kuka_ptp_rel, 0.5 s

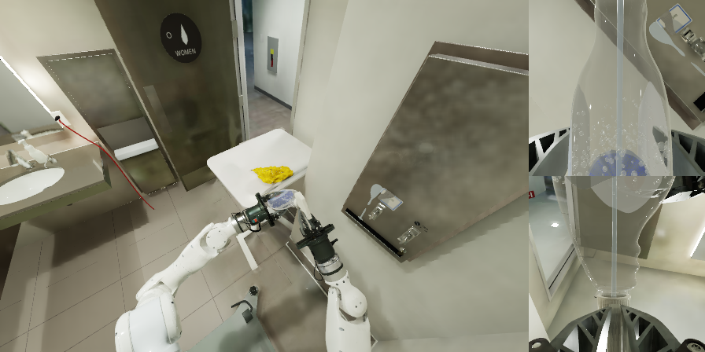R joints -31 -80 37 -66 -116 15 -44, 508 209 254, 8 88 48, -99 14 -10, 11. L joints 103 -56 -118 -125 -1 7 -18, 527 330 172, 97 -16 19, 1 -74 -67, 56. Camera 204 11 780, 40 57 -72, 82 -57 1

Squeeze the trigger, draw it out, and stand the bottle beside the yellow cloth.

R: PTP_REL {A1 -0.71, A2 0.74, A3 0.06, A4 -0.34, A5 0.05, A6 0.38, A7 -0.57}
R: GRIP(8.9)
L: GRIP(14.8)
